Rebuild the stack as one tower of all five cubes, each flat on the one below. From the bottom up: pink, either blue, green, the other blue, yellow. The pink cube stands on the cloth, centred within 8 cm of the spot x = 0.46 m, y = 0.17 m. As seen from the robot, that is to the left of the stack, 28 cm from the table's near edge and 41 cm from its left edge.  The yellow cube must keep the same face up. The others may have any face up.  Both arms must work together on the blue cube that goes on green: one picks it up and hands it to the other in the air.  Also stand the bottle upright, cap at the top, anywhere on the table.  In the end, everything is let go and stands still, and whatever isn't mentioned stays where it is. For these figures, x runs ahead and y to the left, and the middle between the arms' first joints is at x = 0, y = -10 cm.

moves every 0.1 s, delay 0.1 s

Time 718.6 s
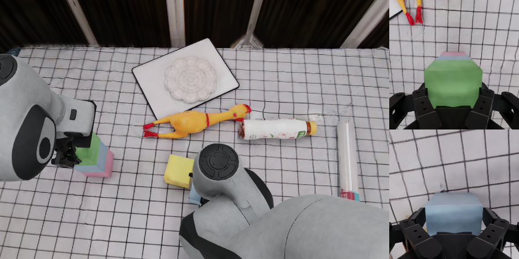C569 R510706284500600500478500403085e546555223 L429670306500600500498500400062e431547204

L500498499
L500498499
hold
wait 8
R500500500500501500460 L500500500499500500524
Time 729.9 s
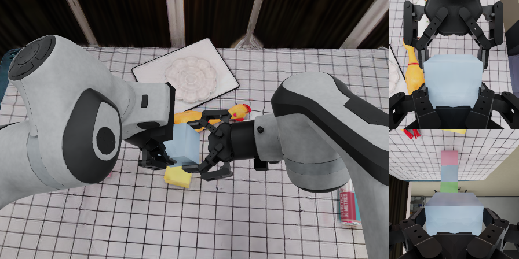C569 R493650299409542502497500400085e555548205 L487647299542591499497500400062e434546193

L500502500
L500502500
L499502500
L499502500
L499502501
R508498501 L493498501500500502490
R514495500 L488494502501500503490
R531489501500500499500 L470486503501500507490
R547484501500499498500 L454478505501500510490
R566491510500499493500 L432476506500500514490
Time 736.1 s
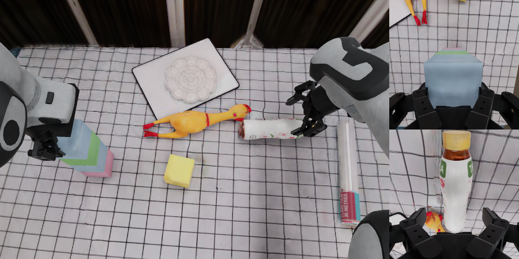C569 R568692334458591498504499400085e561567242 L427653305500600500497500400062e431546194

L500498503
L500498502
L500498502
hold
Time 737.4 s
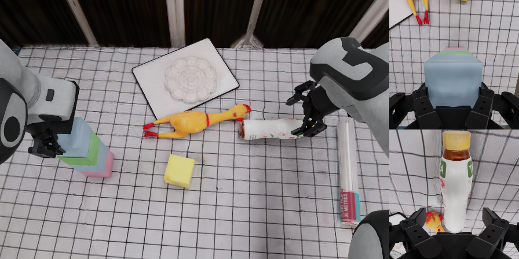C569 R568692334458591497504499400085e561567242 L426652307500600501497501400062e431546195

L500499498499499500524
L500499499500499500524
L500499500500499500516
L500499500500499500508
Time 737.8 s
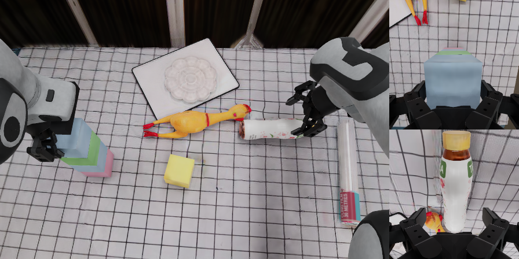C569 R568692334458591497504499400085e561567242 L426652306500600500497500400081e431546195

hold
hold
hold
hold
hold
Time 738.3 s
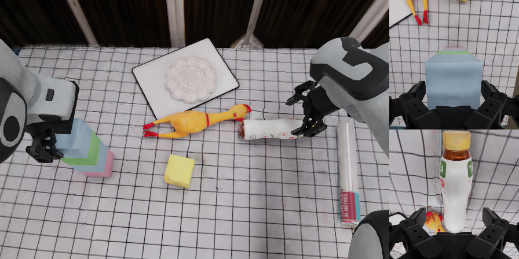C569 R568692334458591497504499400085e561567242 L426652306500600500498500400085e431546195

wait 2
L500493500
L500487500
L506470499
L512455498501501500500
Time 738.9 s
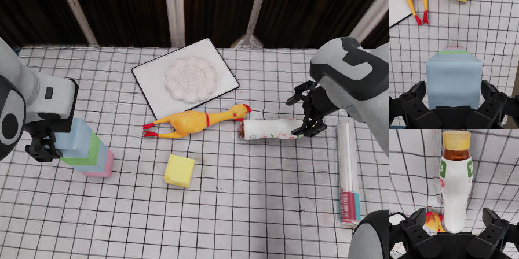C569 R568692334458591497504499400085e561567242 L426651306500600499498499400085e431546194

L538456496501503500500
L563464493501505500500
L584483491501506500500
L594500489500507499500
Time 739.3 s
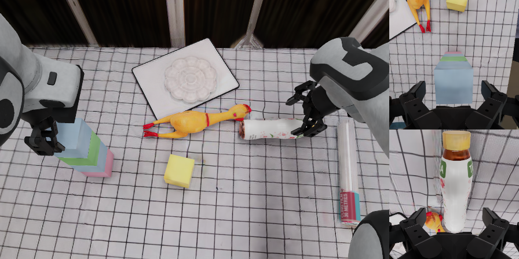C569 R568692334458591497504499400085e561567242 L436639306499600500495500400085e432546190

L591521489500507498500
L585536489500506498500
L572556492500506497500
L564571495500506497500
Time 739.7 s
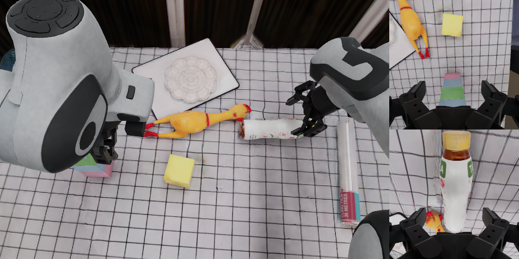C569 R568692334458591497504499400085e561567242 L462642302497600500487499401085e435546191

L555583497500506496500
L549588497500505497500
L544588498501505497500
L542587498501505498500
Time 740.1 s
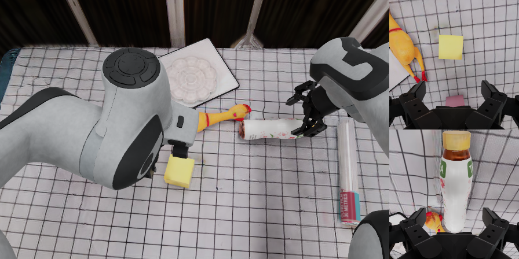C569 R568692334458591497504499400085e561567242 L479664300498600498481498402085e438547203

L532575500502504498500
L524564501502503498500
L514545502502502499500
L508530503503501499500
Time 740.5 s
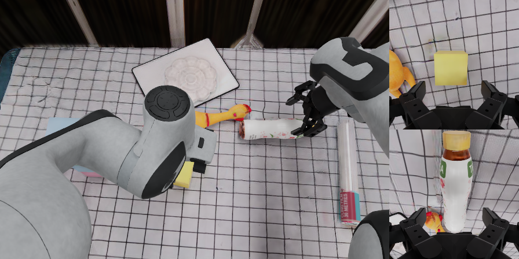C569 R568692334458591497504499400085e561567242 L487685299499600497477497403085e442551218

L506515503503501499500
L505506504503501499500
L505502504503501499500
L505502504503500499500
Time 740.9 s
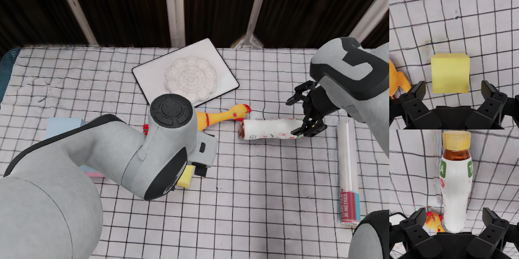C569 R568692334458591497504499400085e561567242 L488690298499600497477497403085e443553222

L505502503503500498500
L504502503503500498500
L503503501
L501504499
L500504498
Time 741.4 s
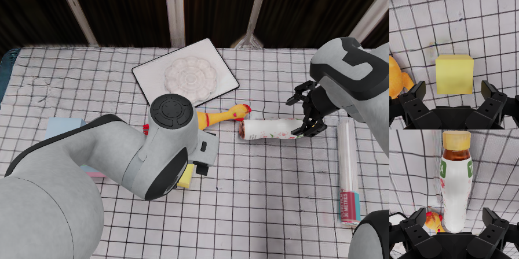C569 R568692334458591497504499400085e561567242 L489690300500600500477500403085e443553222

L499503498
L498501498
hold
hold
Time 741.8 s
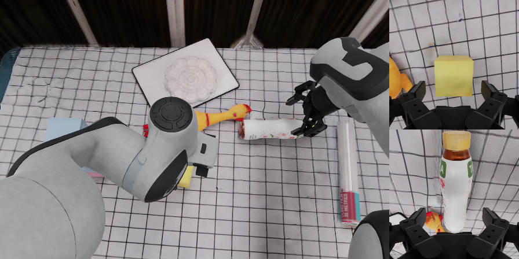C569 R568692334458591497504499400085e561568242 L489691299500600500477500403085e444553223

hold
L500498500
L500498500
L500498500
L500498500
L500498500
L500498500
R498504500 L500502500
R497507500 L500506500
R493516499 L500517500
R489524499 L499529500
R485535499 L500539499
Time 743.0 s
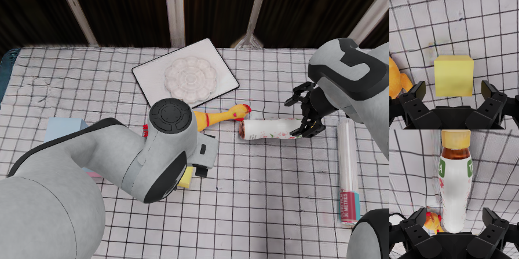C569 R567694333458591496505498400085e560568243 L489692299500600501477501403085e444553224

R482543499 L501545500
R482543499502503500500 L502539500
R484540499502503501500 L502531501
R488530499503503501500 L503520503
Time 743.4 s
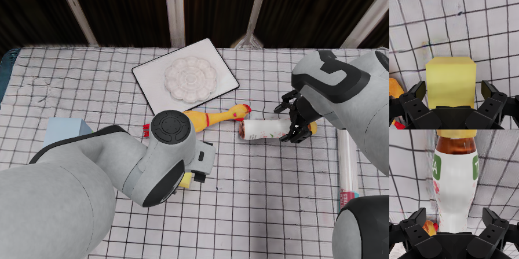C569 R562705333458591495506497400085e560572247 L488702298500600500477500403085e445557229

R492520500503503500500 L503511505
R496510501503503500500 L503506506
R498504501503503500500 L503505506
R499501501503503500500 L503505506
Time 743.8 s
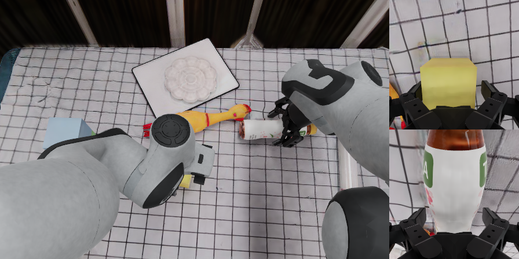C569 R560711332458591495506497400085e559576250 L488705298500600500477500403085e446558232

R499500501502503500500 L503505505
R499500500502502500500 L503505505
R499500500502502500500 L502505504
L501504502
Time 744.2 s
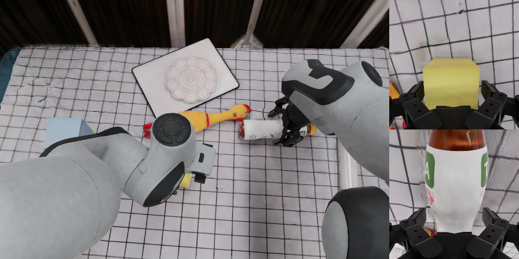C569 R560711333458591496505498400085e559576250 L489705299500600500477500403085e446558233

R499500498 L501502501
R498500498
R498498498
R498497499 L500498499
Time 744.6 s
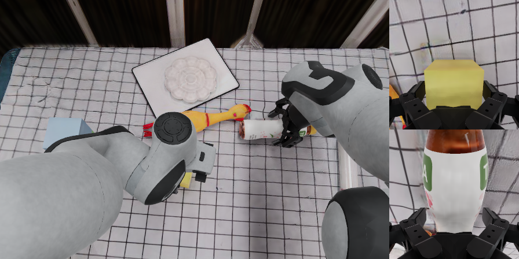C569 R560712333458591498504499400085e559576250 L489706299500600500477500403085e446559234

R499497499 L499498499
R500497499 L499498499
R501497499 L499498499
R501498499 L499498499
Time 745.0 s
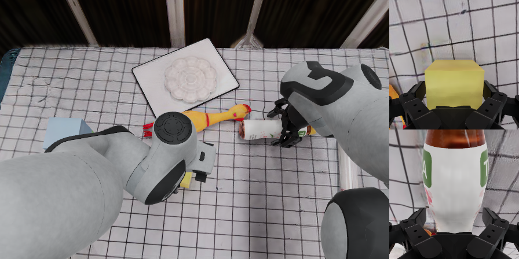C569 R559711333458591498504500400085e559575250 L489706299501600500477500403085e446559234

L499498499
L499498499
L499498499
L499498499
R501501500500500500460 L499498499500500501460
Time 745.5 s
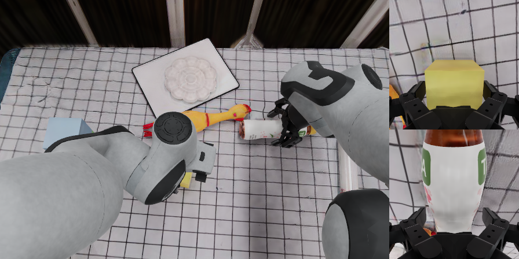C569 R559711333458591498504500400085e559575249 L489706299501600500477500403085e446559234

R501501500500500500460 L499498499500500501460
R501501500500500500460 L499498499500500501460
R501501501500500500460 L499499499500500501460
R500500501500500500460 L499500498500500501460
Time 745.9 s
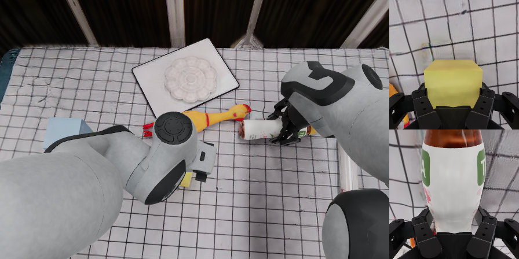C569 R559711333458591498504500400060e559575249 L489706300500600500477500403062e446559234

R500501500500500500460 L498500498499500501460
R500501500500500500460 L498500498499500500460
R500501500500500500460 L498500498499500500460
L499500498
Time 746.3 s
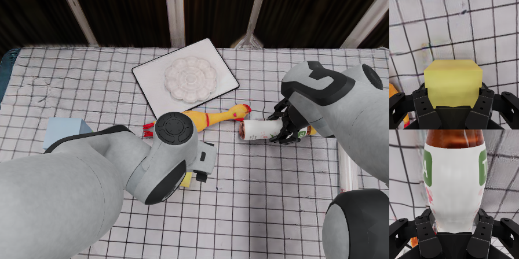C569 R559711333458591498504500400056e559575249 L489706300500600500477500403062e446559234

hold
hold
hold
R500496500 L500493499
R500492500 L500487499
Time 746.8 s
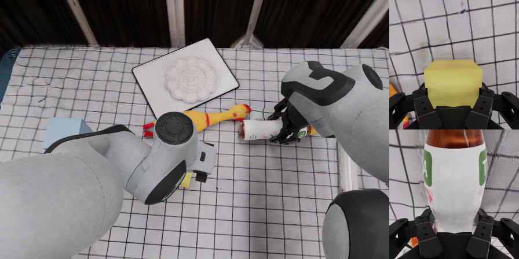C569 R559711333458591498504500400056e559575249 L489706299500600500477500403062e446559233

R500477500500500497490 L500468500
R500463500500500494490 L501452500
R501453500501500484490 L500430499
R501445500501501476490 L499415499
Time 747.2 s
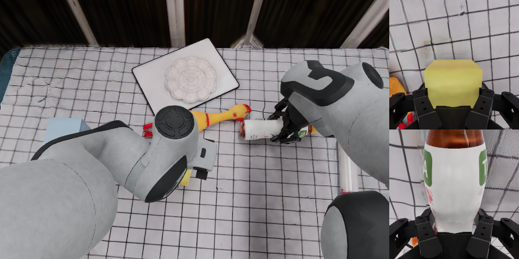C569 R560709333461592498504500400056e557573248 L489698300499600499478499402062e445556227

R499447499502501470490 L491407499501500499490
R496453497502501468490 L484405500501499499490
R497462496503502467490 L473409502501498498490
R501469496503502467490 L466414503500497498490
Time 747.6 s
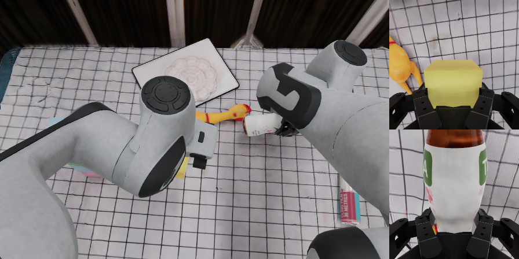C569 R560697333489599498505499400056e548566240 L485672300498600500480499402062e440548209

R504473498504502467490 L460418505500496498490
R506475500504502467490 L458421506500496497490
R507476503505502467490 L453426507500495497490
R507477504505502467490 L449430508500495497490
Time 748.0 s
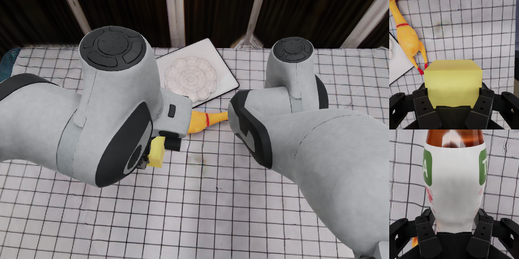C569 R560692332523597499505498400056e538564235 L472647300497600500486500401062e436546193

R509480505504502466490 L440442510500495497490
R510483506504502464490 L433453511500496497490
R511485509504502463490 L425469513499496498490
R511485513504502462490 L420480514499496499490
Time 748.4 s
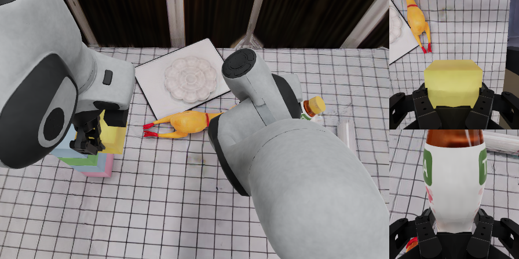C569 R560689329550586500505497400056e528566232 L452629302499600501493500400062e433546185

R510485517505502461490 L431496513
R510484519506501460490 L444507513500499500490
R509485520506500463490 L468513511
R508485520506500465490 L485516511
